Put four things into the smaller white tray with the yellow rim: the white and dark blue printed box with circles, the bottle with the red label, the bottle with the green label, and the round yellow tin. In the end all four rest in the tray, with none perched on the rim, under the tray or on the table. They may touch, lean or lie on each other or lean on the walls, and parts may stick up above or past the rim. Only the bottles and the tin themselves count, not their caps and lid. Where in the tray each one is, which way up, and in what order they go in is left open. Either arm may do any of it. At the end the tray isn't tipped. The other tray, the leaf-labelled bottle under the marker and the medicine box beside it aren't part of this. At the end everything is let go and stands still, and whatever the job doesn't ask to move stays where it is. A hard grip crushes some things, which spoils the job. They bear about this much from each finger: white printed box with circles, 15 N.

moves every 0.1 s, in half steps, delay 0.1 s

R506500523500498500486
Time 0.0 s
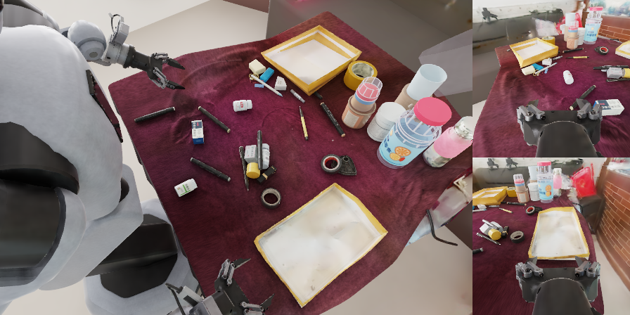C559 R511683273562562548560502420090e377640226 L459681424584555507508499400090e319633376

R513498547498496502486
R514494583497478506490e582510432
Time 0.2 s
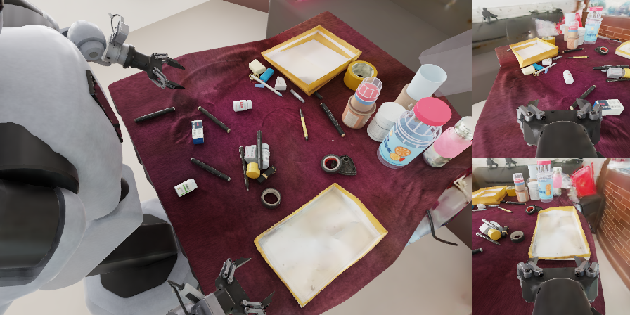C559 R512684275561563547560502420082e380640225 L459681424584555507508499400090e319633376

R516492603493464509500e634494388
R508496604487450509500
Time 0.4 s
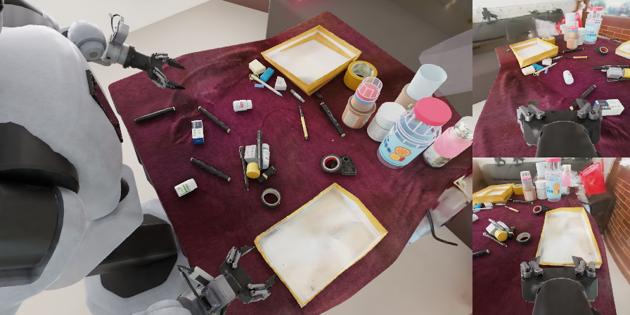C559 R514683287552567553570503428076e394640213 L459681424584555507508499400090e319633376

R498498601485444510500
R485504592481442510500e725390397
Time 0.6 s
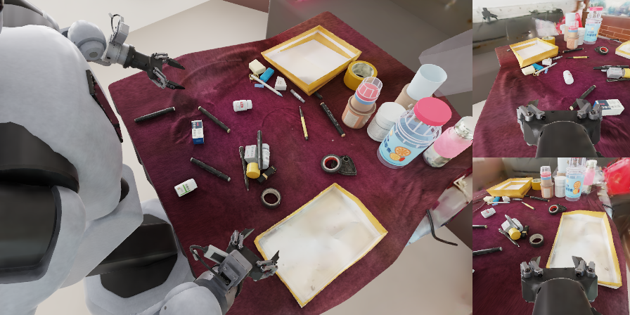C559 R514682295542570558580503440076e409635203 L459681424584555507508499400090e319633376

R473506589481442508500e720390444
R457502577480444506500
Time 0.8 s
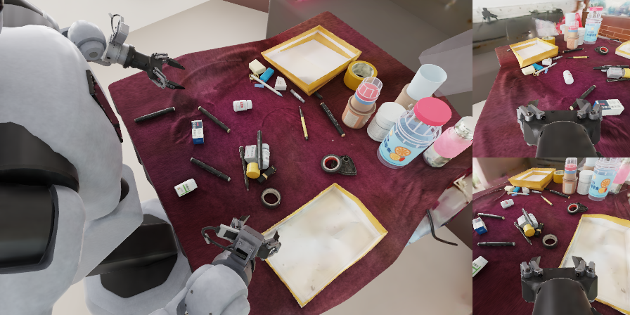C559 R512682305526575561591503458076e432624194 L459681424584555507508499400090e319633376

R442502568480444504500
R425500554480442502500e627450524
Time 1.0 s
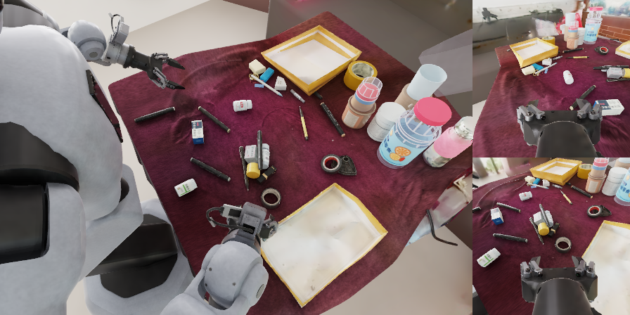C559 R506682314510580559598502481076e454613193 L459681424584555507508499400090e319633376

R414500543478440500500e610462531
R401500534480436498500e602464536
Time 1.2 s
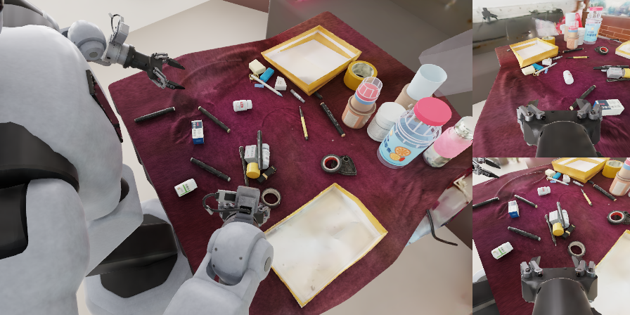C559 R502682317502582557600502493076e462610194 L459681424584555507508499400090e319633376

R382500528478428496500e609458545
R366504527480422496500e604478552
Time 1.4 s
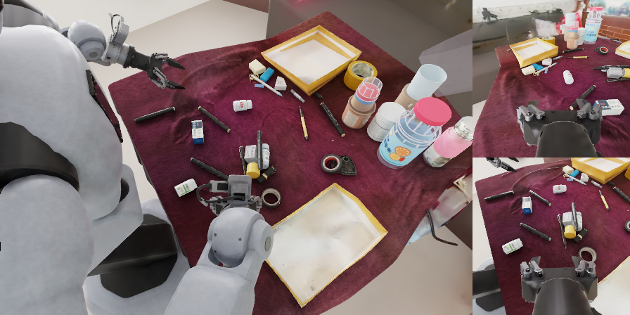C559 R493681320492585553599502512076e471608198 L459681424584555507508499400090e319633376

R354506527483418496500e600502560
R366514527489436495500e586504556
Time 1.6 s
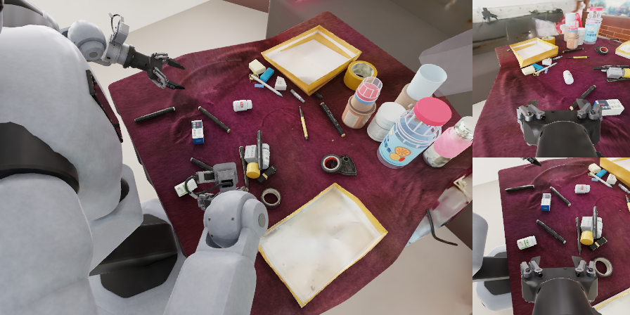C559 R484682322483587546595502531076e477607201 L459681424584555507508499400090e319633376

R398516530498468498500
R436524520498488500500
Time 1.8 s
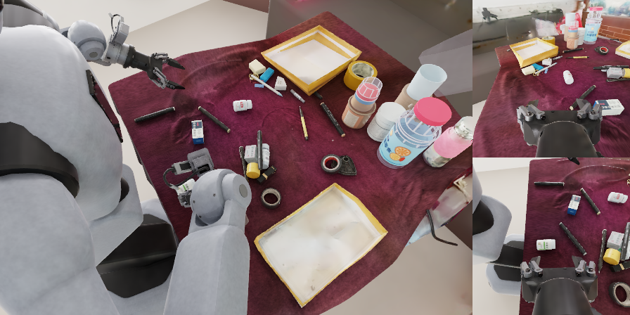C559 R470684326475588540587501550076e488606208 L459681424584555507508499400090e319633376

R457526514498494500500
R480516506
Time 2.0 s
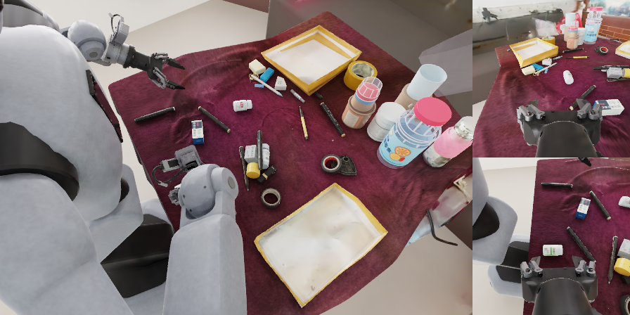C559 R467686328475588540586501552076e491605211 L459681424584555507508499400090e319633376

R490504501
hold
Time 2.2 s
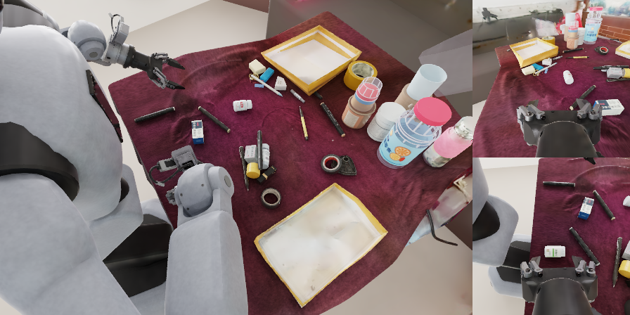C559 R465687328474588539585502552076e493604212 L459681424584555507508499400090e319633376

hold
hold
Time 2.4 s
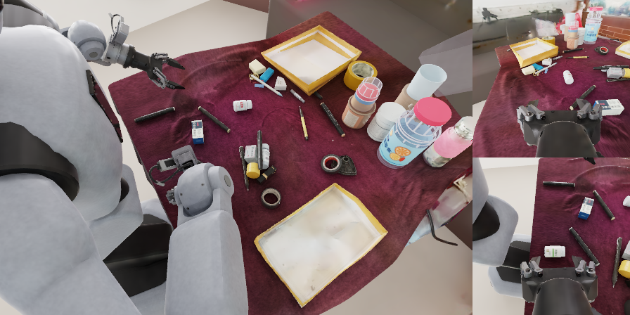C559 R465687328474588539585502552076e493604213 L459681424584555507508499400090e319633376

R491520507
R485538516500502502500
R480554520
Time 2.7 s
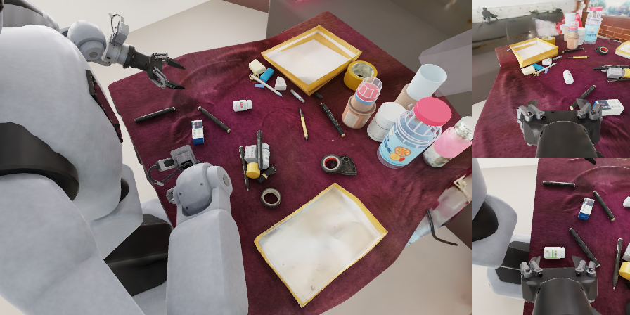C559 R464690330475588540585501552076e495606215 L459681424584555507508499400090e319633376

R482560524
R484548518
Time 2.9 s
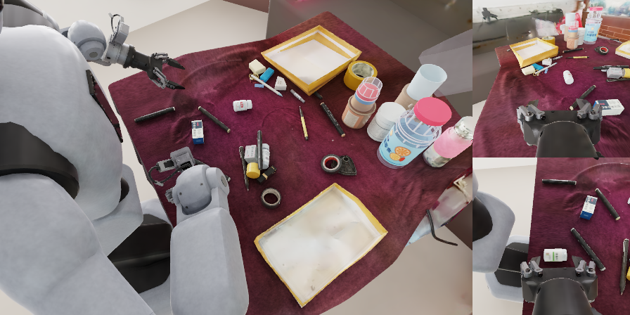C559 R463694333474588540586502552076e497609217 L459681424584555507508499400090e319633376

R489536511e521506528
R497520506500500500493e518490520
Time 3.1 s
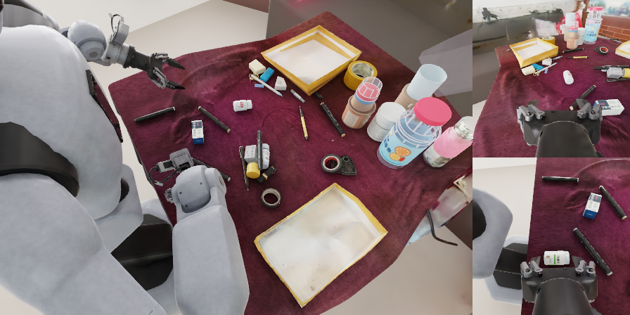C559 R461699334474588540586502552076e499612220 L459681424584555507508499400090e319633376

R500510500500500500493
R504504498500500500486
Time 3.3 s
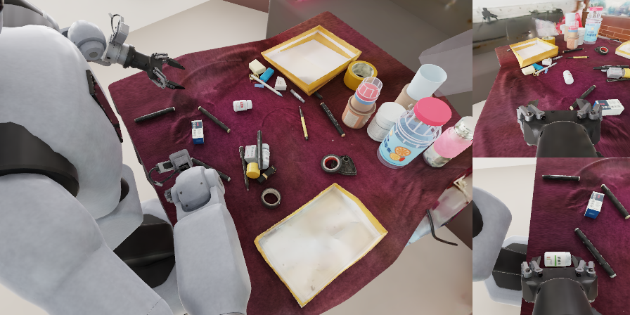C559 R460700335474588540586502552073e500611222 L459681424584555507508499400090e319633376

R502502500500500500486
R502502500500500500486
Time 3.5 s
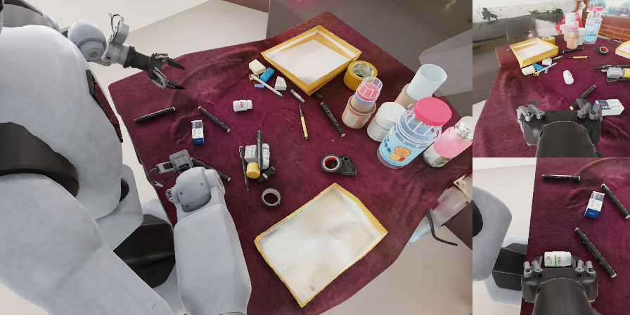C559 R460701335474588540585502552061e501611222 L459681424584555507508499400090e319633376

R502502500500500500486
R502502500500500500486
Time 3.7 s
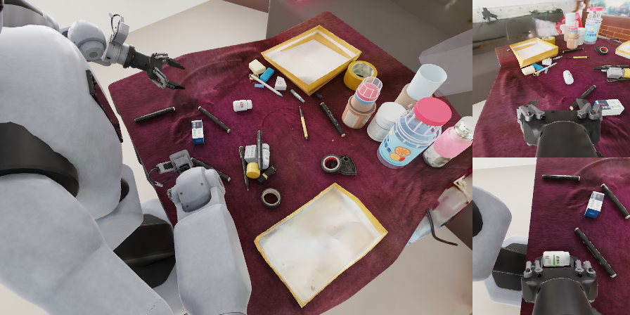C559 R460701335474588540585502552060e501611222 L459681424584555507508499400090e319633376

R502502500500500500493
R505480493498500500493
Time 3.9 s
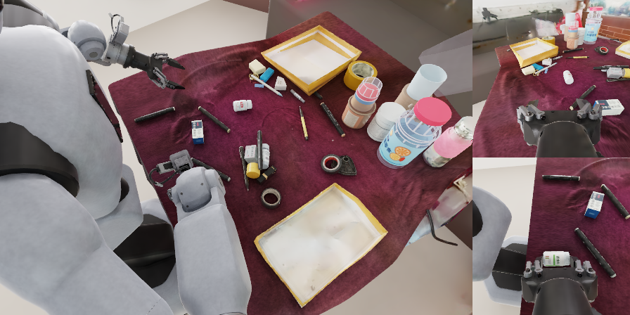C559 R460701335473588540585502552060e501610222 L459681424584555507508499400090e319633376

R507460489498500500493
R521428486
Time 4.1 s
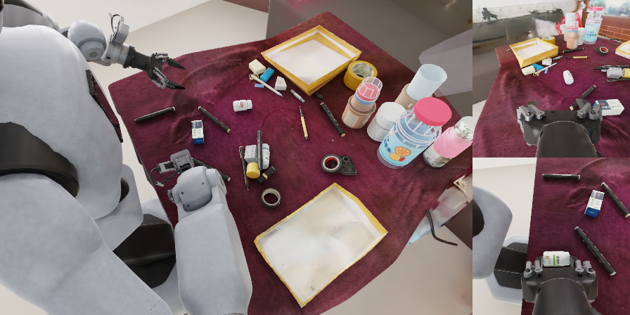C559 R461699334473588538586503552060e500609221 L459681424584555507508499400090e319633376

R532408477
R573414463504498496490e454426442
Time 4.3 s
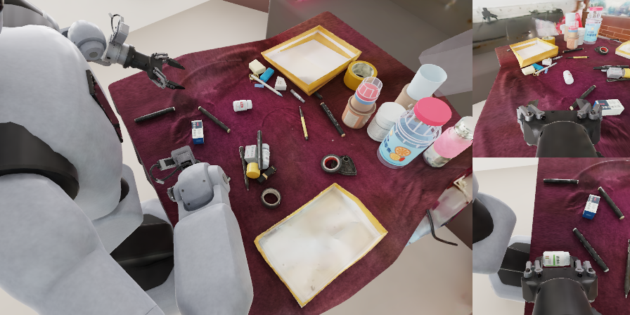C559 R464689330472588538585504552060e497602216 L459681424584555507508499400090e319633376

R600428452504496496490e446434443
R625458443500498496490
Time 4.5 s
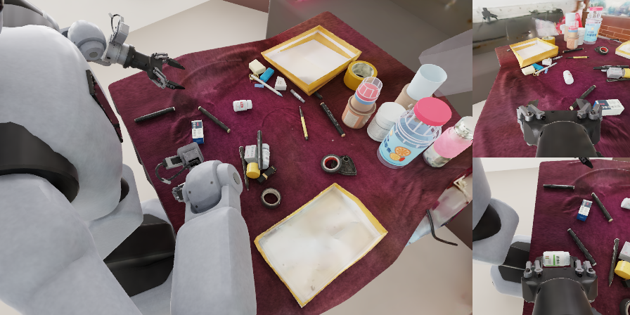C559 R470682327472588539584503554060e493597212 L459681424584555507508499400090e319633376

R635476444500498498490
R639490444500498498490
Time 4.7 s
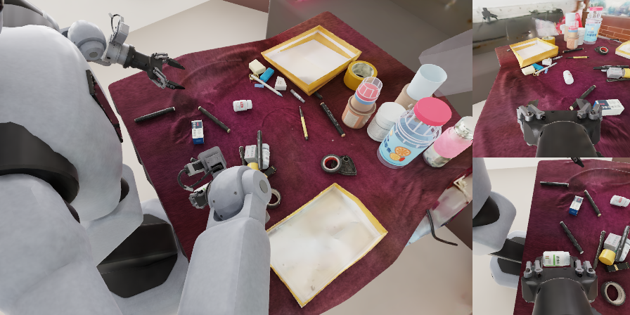C559 R482679321471588538583503556060e489594208 L459681424584555507508499400090e319633376

R639498444500498498490
R637502444500498498490
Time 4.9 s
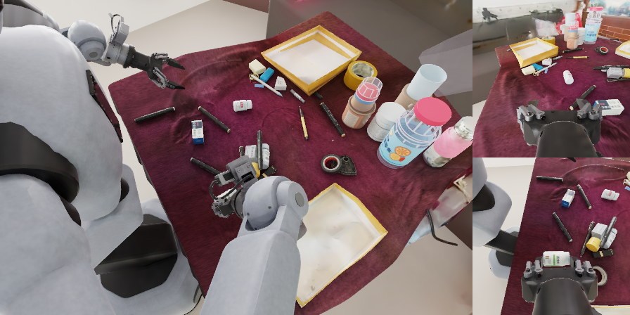C559 R496678315471588537582503557060e487592206 L459681424584555507508499400090e319633376

R639502442500498498490
R635512444500496498490e524516520
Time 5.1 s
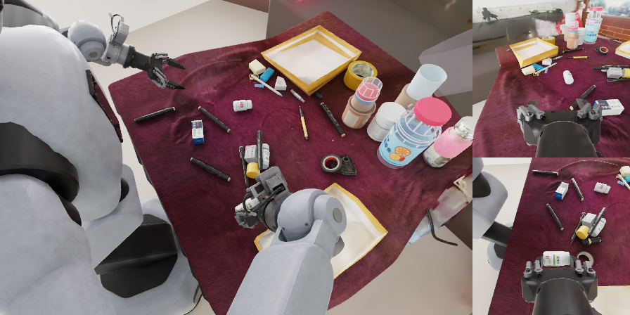C559 R509678309470588537581502559060e488592207 L459681424584555507508499400090e319633376

R635522444498498498490e533520527
R610546455
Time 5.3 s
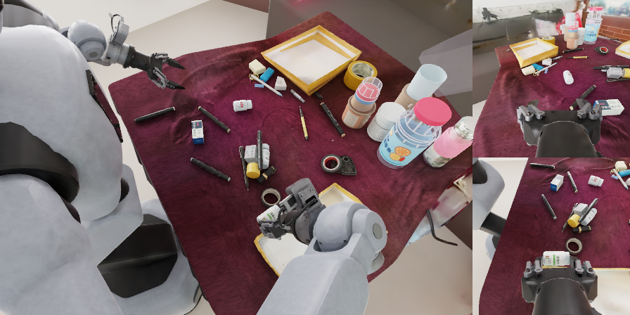C559 R522680303470588536579502561060e491593209 L459681424584555507508499400090e319633376

R593566463500500498490
R550576475
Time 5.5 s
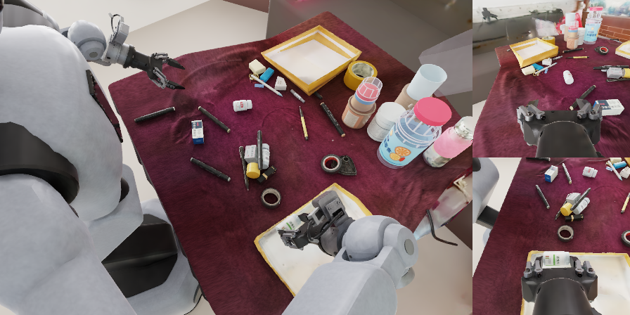C559 R533684299470589536579501561060e494595213 L459681424584555507508499400090e319633376

R523576486
R504558496
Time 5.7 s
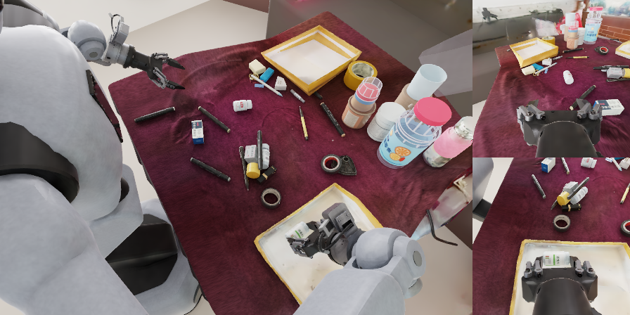C559 R538694297471589536579501561060e497598216 L459681424584555507508499400090e319633376

R500540498
R500520500500500502514
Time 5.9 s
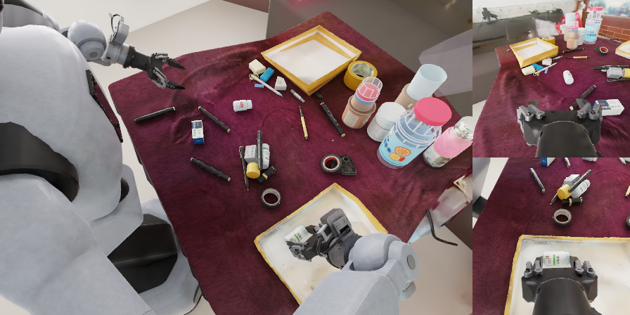C559 R538697297471589536579502561060e498599217 L459681424584555507508499400090e319633376

R498510500500500502513
R498502500500500500510
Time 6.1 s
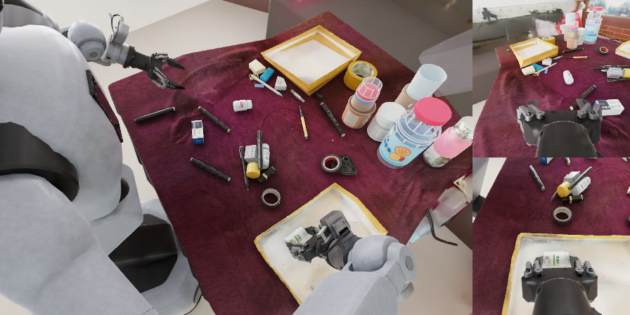C559 R539699297470589536579502561065e498600217 L459681424584555507508499400090e319633376

hold
R496500502
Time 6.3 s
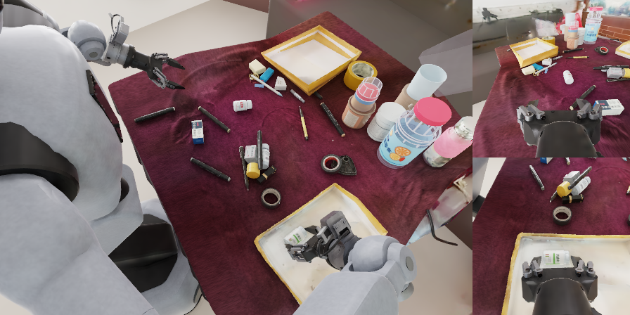C559 R539699297470589536579502561071e498600217 L459681424584555507508499400090e319633376

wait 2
R500478498
R501456494
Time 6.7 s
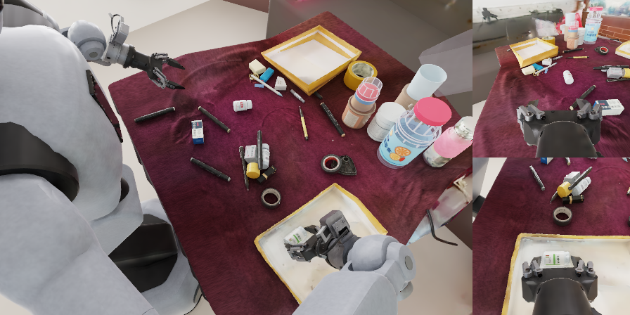C559 R538699297470589535579502561071e498599217 L459681424584555507508499400090e319633376

R504426516502500500508
R498406538502500500508
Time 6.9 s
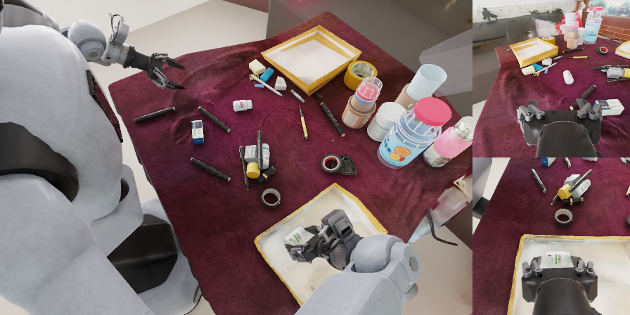C559 R538694296470589535579503561072e497598216 L459681424584555507508499400090e319633376

R484420582504504498506
R471442615504510500500
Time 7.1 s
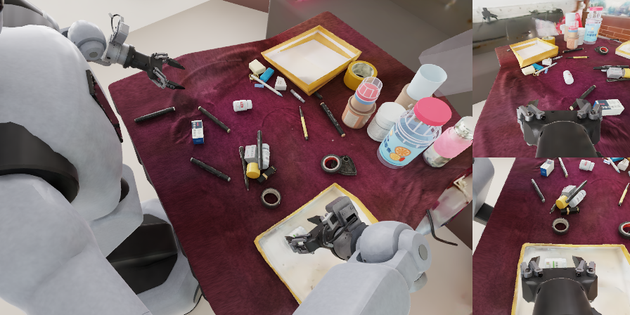C559 R538685301470588536580503559078e498596216 L459681424584555507508499400090e319633376

R455470631504510504500
R457484635506514501500
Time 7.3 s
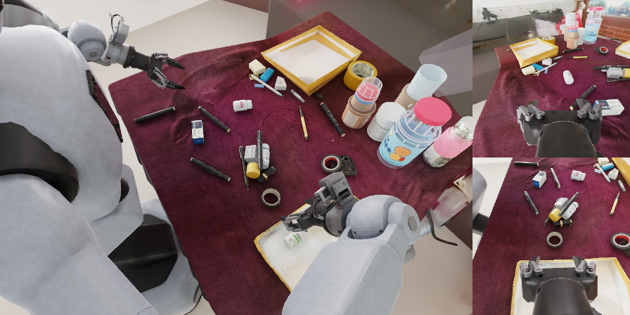C559 R534681313472588538583503555079e500595219 L459681424584555507508499400090e319633376

R455498633506516501500
R451502632506516503500e529544545
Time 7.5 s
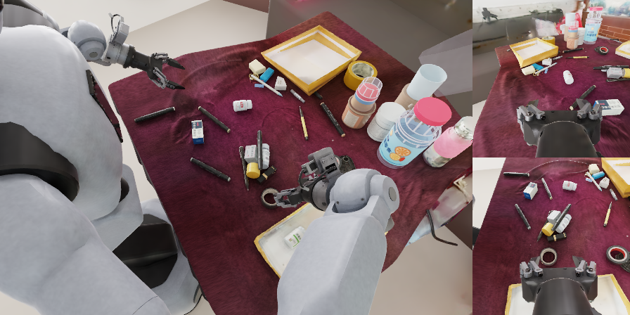C559 R530680327474587542587502549079e503597223 L459681424584555507508499400090e319633376

R451504632506516503500e529552553
R451502635508516503500
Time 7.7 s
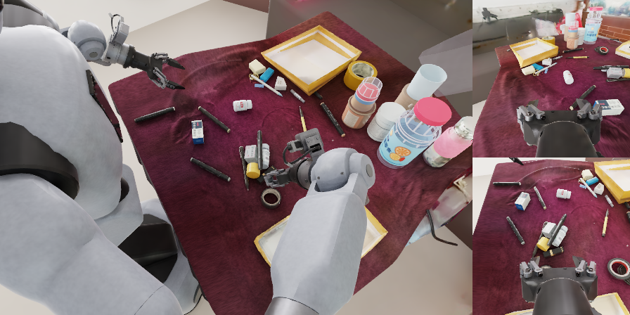C559 R526681340477586545590502543079e506601228 L459681424584555507508499400090e319633376

R451502633508514503500
R451502632506516503500
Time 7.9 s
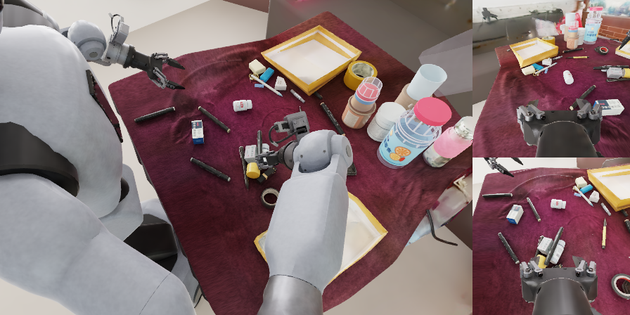C559 R521681354479585549593502537079e510605234 L459681424584555507508499400090e319633376

R453504631506518501500
R451502633508516501500
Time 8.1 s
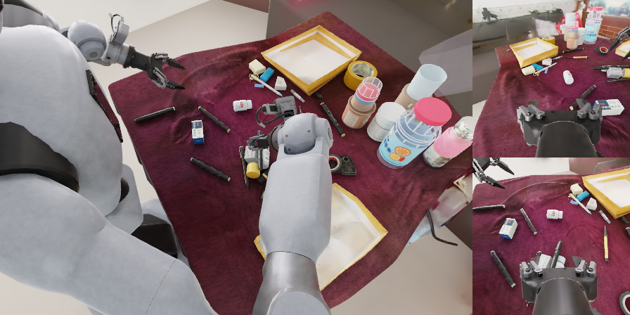C559 R517682368482583552595501530079e513610242 L459681424584555507508499400090e319633376

R454506627506512501500
R463514616502510500500
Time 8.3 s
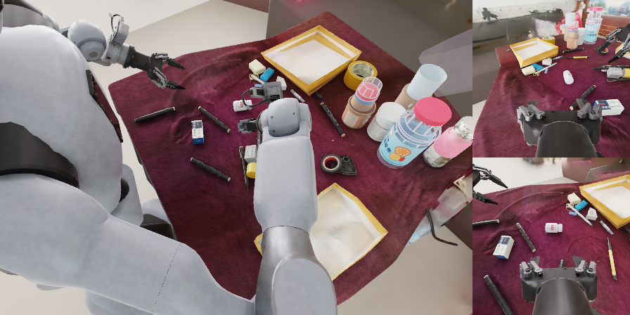C559 R511682382485581556597502524079e515612252 L459681424584555507508499400090e319633376

R473520597502508500500
R480524580
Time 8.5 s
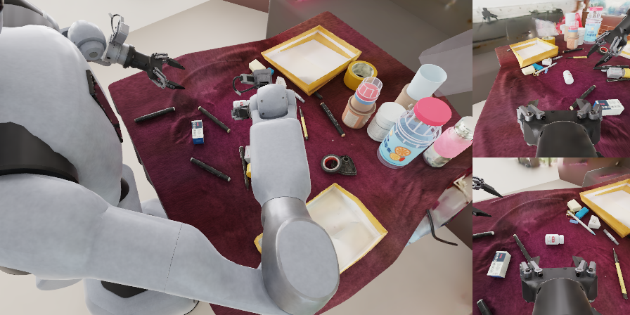C559 R508684394487581557598501521079e518611263 L459681424584555507508499400090e319633376

R488526558e506492564
R492524541e507478552
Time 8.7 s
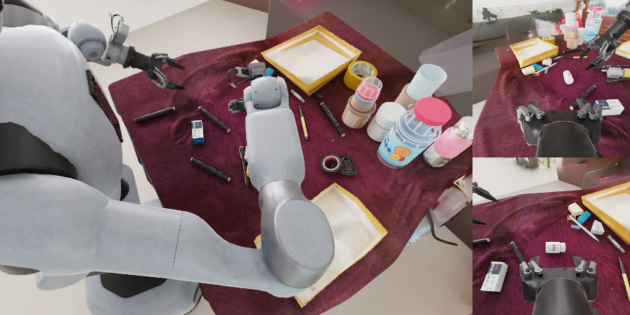C559 R505686401487581558598502520079e518612270 L459681424584555507508499400090e319633376

R504516516
R505504506
